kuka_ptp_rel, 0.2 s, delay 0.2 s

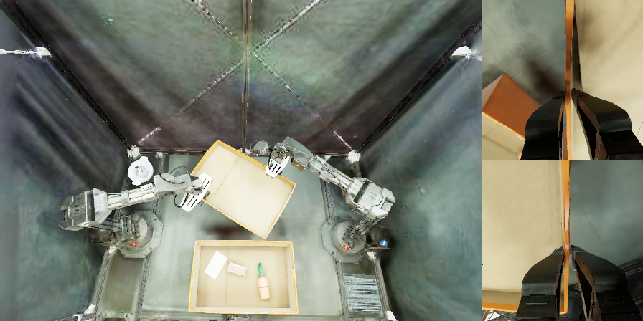R joints -39 9 -8 5 88 -6, 236 -137 211, -5 6 -100, 85 -52 -7, 5. L joints 19 -10 15 1 79 -130, 112 160 207, 6 -7 -100, 85 -51 9, 5. Camera -167 4 1136, 45 1 -90, 2 -100 1

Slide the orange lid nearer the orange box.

R: PTP_REL {A1 -1.29, A2 4.08, A3 -1.82, A4 -0.48, A5 -1.89, A6 -6.73}
R: GRIP(0.0)
L: PTP_REL {A1 -1.77, A2 3.43, A3 0.50, A4 0.62, A5 -3.57, A6 -8.03}
L: GRIP(0.0)
